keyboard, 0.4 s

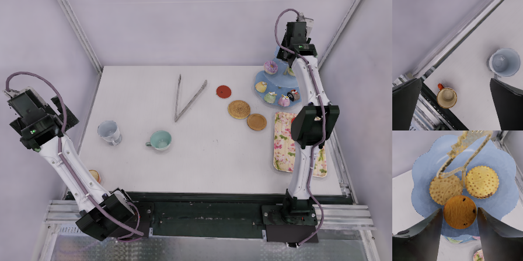R 373 697 760, 37 55 75, 90 -1 -43, 41. L -474 639 388, -56 63 55, 70 1 71, 86. Camera 941, -2 86 50, 100 2 0

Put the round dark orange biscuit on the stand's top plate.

R> a1 x19
